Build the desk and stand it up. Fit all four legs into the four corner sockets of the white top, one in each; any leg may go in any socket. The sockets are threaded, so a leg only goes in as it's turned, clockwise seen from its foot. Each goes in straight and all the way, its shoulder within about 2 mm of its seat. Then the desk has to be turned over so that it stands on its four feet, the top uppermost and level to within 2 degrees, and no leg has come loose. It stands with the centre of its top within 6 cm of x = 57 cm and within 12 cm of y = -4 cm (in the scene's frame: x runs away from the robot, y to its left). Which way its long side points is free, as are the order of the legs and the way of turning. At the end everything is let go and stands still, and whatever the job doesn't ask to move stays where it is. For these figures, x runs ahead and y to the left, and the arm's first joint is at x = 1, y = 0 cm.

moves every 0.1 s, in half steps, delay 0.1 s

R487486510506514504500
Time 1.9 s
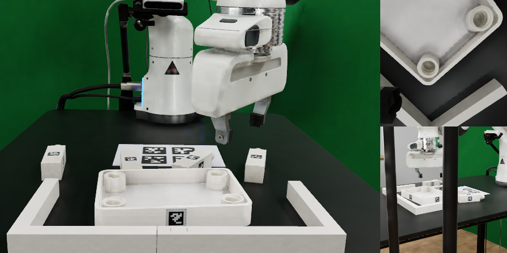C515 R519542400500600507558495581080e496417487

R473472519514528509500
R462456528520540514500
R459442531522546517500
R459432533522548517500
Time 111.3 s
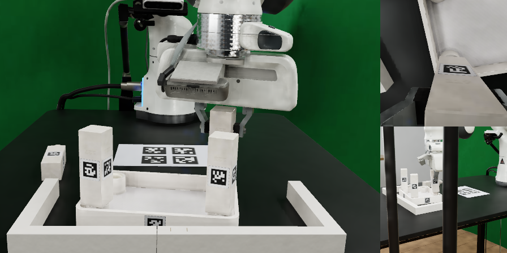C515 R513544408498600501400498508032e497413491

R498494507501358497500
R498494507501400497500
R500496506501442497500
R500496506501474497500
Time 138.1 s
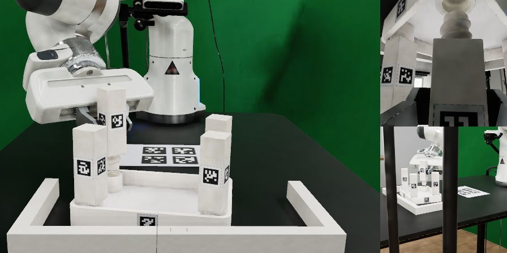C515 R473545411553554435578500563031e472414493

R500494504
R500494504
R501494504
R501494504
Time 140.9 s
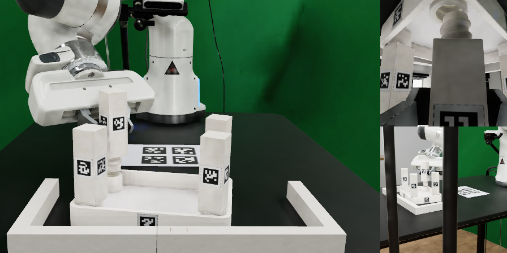C515 R474547413553555435578499563031e472414493

R495520487496500500490
R494520485
R494518485
R494516485
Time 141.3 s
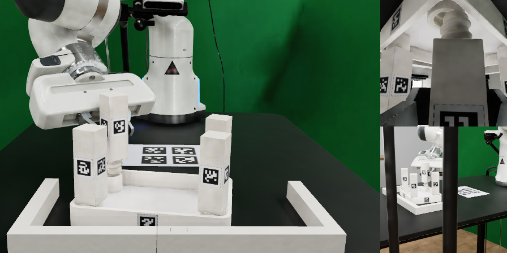C515 R474548413553555435578499562031e472415492

R494516485
R494516485
R496516489
R495516493
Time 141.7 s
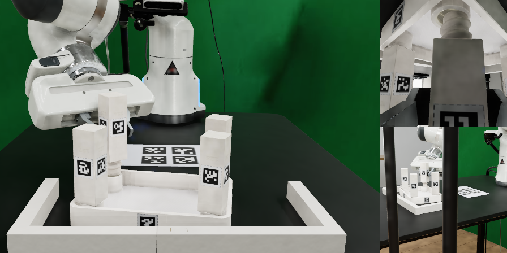C515 R473549412552554434578500562031e471415491

R499510496
hold
R500496500
R501496502
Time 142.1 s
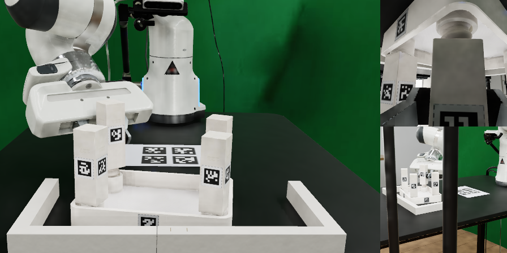C515 R473550411553554434578500562031e470417489

R501496502
R501496502
R501496502
R501496502501500502504
R501496502
R501496502501500502490
R501496502
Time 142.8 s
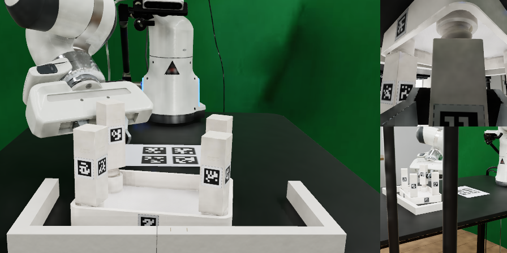C515 R473550411553554434578500562031e470417489

R501496502501500502539
R501496502501500502539
R501496502501500502527
R503496501501500502508
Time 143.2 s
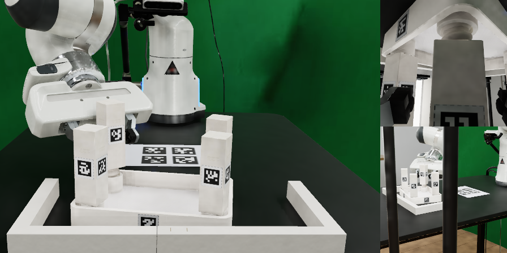C515 R473551412552554434578500563068e470417489

R503494501
R503496501
R501496502
R498478507504500500500
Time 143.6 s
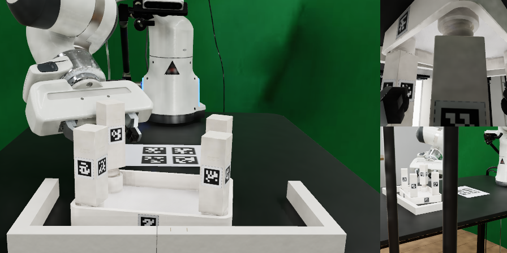C515 R473550411552554434578501563069e471416490

R497460510508500503500
R498450511516500509500
R501446513525498514500
R505460513533496519500
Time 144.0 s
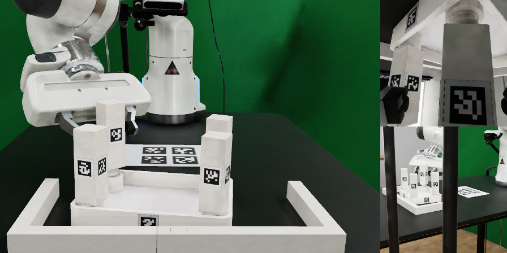C515 R471546411548560436579502561069e474413493

R509476512538496526500
R510492509543496528500
R511502506544496530500
R507506502544498530500
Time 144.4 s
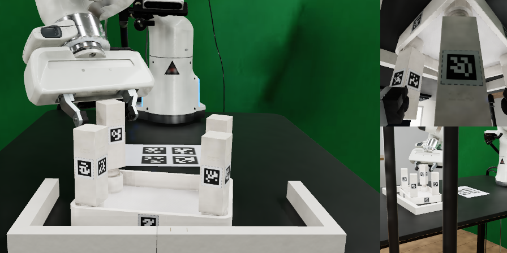C515 R472542413538579451578501562069e480410497

R505508496544498530500
R502508493542498531500
R502508493543500533500
R500512500543500533500
